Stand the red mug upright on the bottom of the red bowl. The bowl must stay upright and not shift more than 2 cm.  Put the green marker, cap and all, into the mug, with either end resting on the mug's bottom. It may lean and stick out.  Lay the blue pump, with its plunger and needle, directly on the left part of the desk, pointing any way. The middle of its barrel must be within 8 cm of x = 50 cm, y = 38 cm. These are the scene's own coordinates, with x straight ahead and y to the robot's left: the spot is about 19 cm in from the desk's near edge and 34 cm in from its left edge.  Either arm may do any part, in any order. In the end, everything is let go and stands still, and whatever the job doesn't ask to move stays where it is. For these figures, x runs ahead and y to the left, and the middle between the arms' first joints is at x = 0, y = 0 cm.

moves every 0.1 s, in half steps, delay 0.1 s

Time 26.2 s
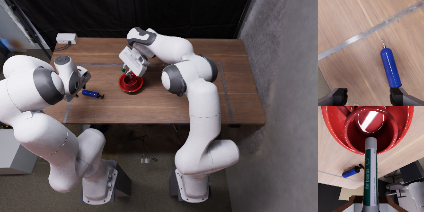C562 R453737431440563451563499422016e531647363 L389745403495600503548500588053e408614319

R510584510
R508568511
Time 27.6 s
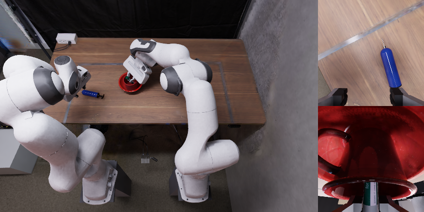C562 R455755434440563451563500422034e530657368 L389745403495600503548500588053e408614319

hold
R506472505
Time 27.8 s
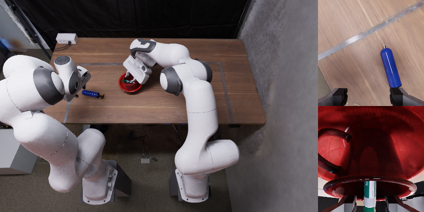C562 R455755433440563451563499422034e530657368 L389745403495600503548500588053e408614319

R514444512
R523402518
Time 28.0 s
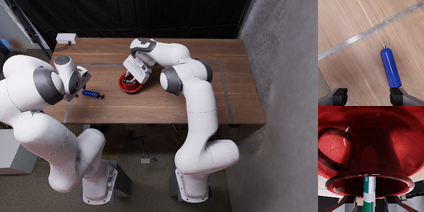C562 R456750435439563451563500422033e531655367 L389745403495600503548500588053e408614319

R528386519
R525404514
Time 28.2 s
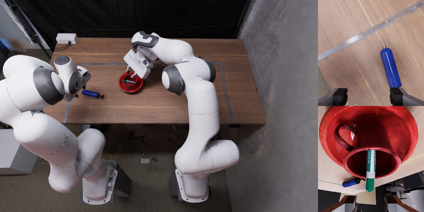C562 R459738437439563451562500422033e533650365 L389745403495600503548500588053e408614319

R518428512
R506472505
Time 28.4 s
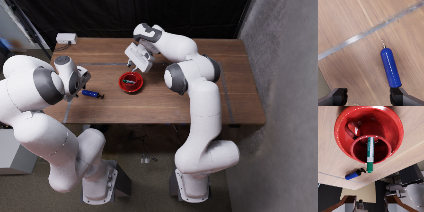C562 R461730438439563451562500422033e534647363 L389745403495600503548500588053e408614319

R501494502
hold
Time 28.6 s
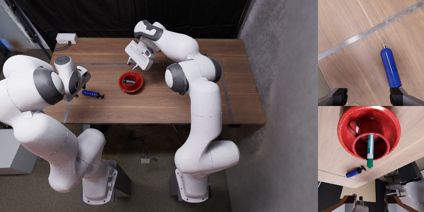C562 R461729438439563451563499422033e535646363 L389745403495600503548500588053e408614319

hold
hold
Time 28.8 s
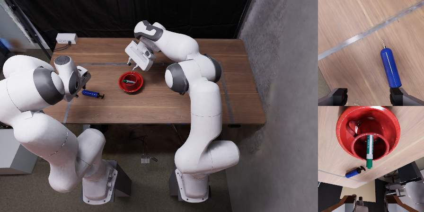C562 R461729438439563451563499422033e535646363 L389745403495600503548500588053e408614319

hold
hold
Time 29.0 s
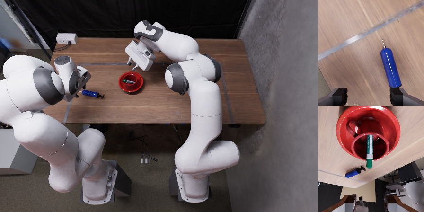C562 R461729438439563451563499422033e535646363 L389745403495600503548500588053e408614319

hold
hold
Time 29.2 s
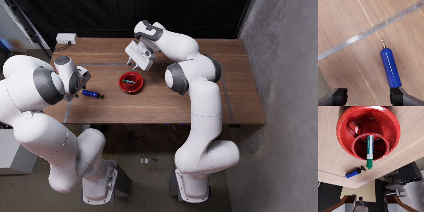C562 R461729438440563451563499422033e535646363 L389745403495600503548500588053e408614319

hold
hold
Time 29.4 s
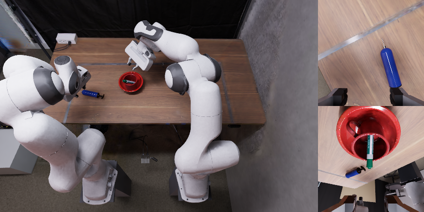C562 R461729438440563451563499422033e535646363 L389745403495600503548500588053e408614319

hold
hold
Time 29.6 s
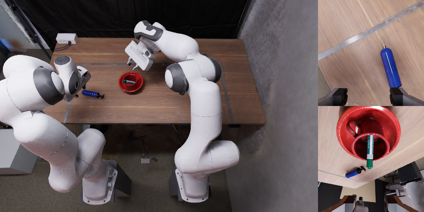C562 R461729438440563451563499422033e535646363 L389745403495600503548500588053e408614319

hold
hold
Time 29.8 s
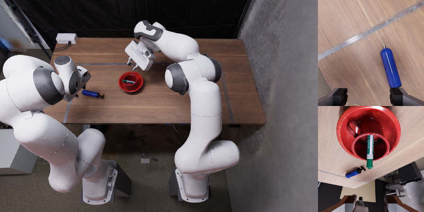C562 R461729438440563451563499422033e535646363 L389745403495600503548500588053e408614319

hold
hold
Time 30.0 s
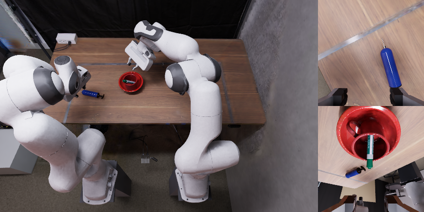C562 R461729438440563451563499422033e535646363 L389745403495600503548500588053e408614319

done
